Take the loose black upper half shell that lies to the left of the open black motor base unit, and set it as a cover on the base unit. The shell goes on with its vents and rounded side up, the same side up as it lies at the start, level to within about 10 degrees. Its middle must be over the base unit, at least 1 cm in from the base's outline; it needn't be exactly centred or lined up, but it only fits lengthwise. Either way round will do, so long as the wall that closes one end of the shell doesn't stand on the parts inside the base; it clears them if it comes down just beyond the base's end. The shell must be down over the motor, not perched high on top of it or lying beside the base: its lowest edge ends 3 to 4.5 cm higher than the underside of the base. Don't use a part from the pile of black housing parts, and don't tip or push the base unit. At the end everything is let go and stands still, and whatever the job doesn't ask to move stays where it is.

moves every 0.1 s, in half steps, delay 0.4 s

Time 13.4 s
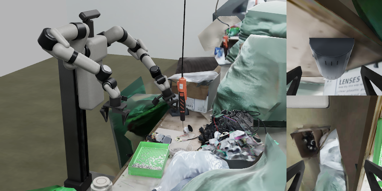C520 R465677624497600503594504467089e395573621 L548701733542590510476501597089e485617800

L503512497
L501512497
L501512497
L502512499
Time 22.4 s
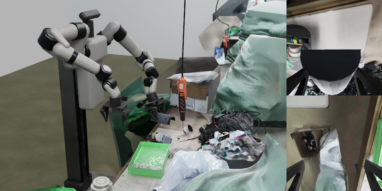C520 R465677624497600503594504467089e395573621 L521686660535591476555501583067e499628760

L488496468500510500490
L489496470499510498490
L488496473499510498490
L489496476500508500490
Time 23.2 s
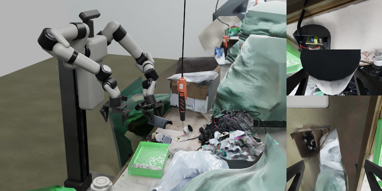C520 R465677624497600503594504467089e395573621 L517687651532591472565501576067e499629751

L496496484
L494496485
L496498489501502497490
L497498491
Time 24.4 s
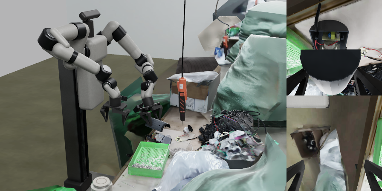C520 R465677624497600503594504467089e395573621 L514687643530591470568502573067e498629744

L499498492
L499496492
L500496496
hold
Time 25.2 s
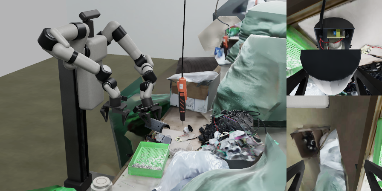C520 R465677624497600503594504467089e395573621 L514687640531590470569500572067e497630741

L500518500
L499514498
L497514499
L497516499
L497516499
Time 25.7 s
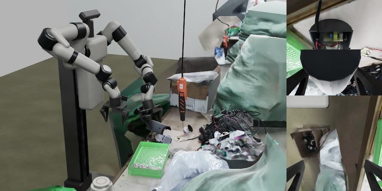C520 R465677624497600503594504467089e395573621 L515690640531590471569500573067e497630741

L497514499
L497512499
L497508497
L499508496
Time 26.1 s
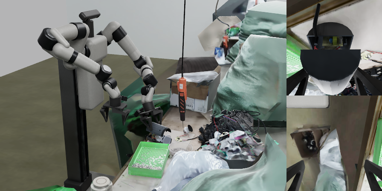C520 R465677624497600503594504467089e395573621 L515693641531590471569500572067e496631741

L499508496
L497510499
L497510499
L497510497
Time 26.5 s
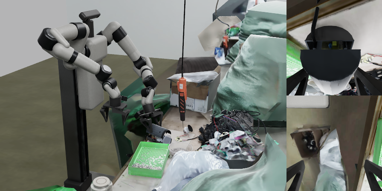C520 R465677624497600503594504467089e395573621 L516695641531590471569500572067e496632740

L497510497
L497508497
L497508499
L497508499
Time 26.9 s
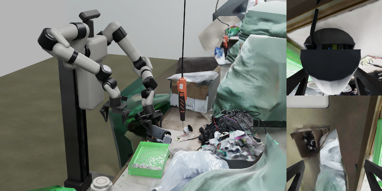C520 R465677624497600503594504467089e395573621 L516697641531590471569500572067e496633740

L497510497
L497506499
L497500497
hold
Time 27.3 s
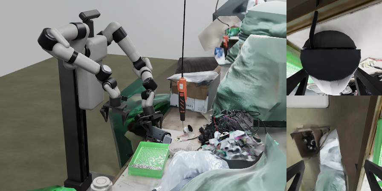C520 R465677624497600503594504467089e395573621 L516698641531590471569500572067e495633740

hold
hold
L497500497
L496502495
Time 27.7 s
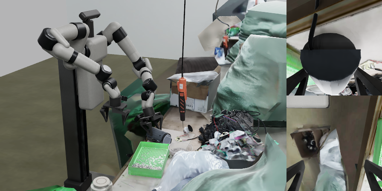C520 R465677624497600503594504467089e395573621 L516700641531590471569500573067e495634740

L497500497499502498517
L500502500499502498517
L501502502500500500514
L503502503
L503502503
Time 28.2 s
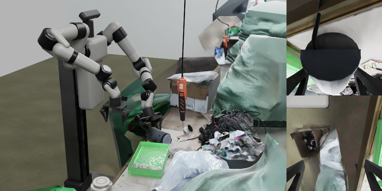C520 R465677624497600503594504467089e395573621 L515699640531590470569500572068e495634739

hold
hold
L501482502
L498462501
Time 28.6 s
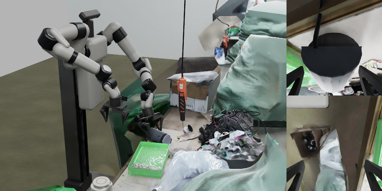C520 R465677624497600503594504467089e395573621 L515700639531590470570500572083e495634739

L497440503500500500508
L500424504499500498508
L496432512
L490448521
L495474517
L503492508
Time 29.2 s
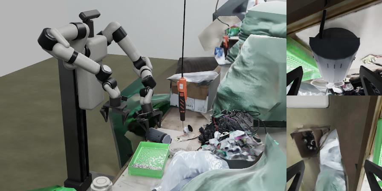C520 R465677624497600503594504467089e395573621 L513692640530590470569501572087e496632741

L503498503
L503500503
L503500503
L503500503
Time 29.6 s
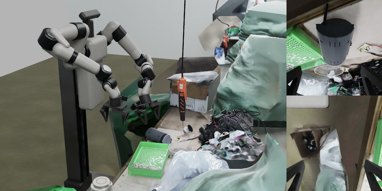C520 R465677624497600503594504467089e395573621 L511683642531590469570501572089e498629744

hold
hold
hold
hold
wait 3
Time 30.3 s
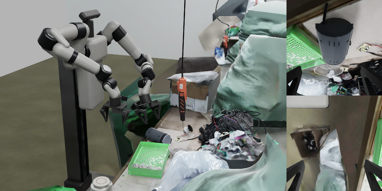C520 R465677624497600503594504467089e395573621 L511683642531590469570501572089e498629744

hold
hold
hold
hold
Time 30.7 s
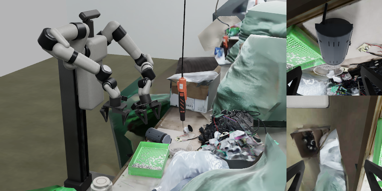C520 R465677624497600503594504467089e395573621 L511683642531590469570501572089e498629744

hold
hold
hold
hold
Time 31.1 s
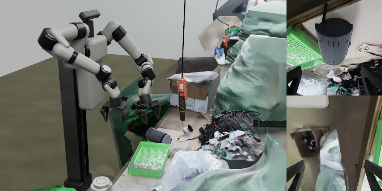C520 R465677624497600503594504467089e395573621 L511683642531590469569501572089e498629744

done
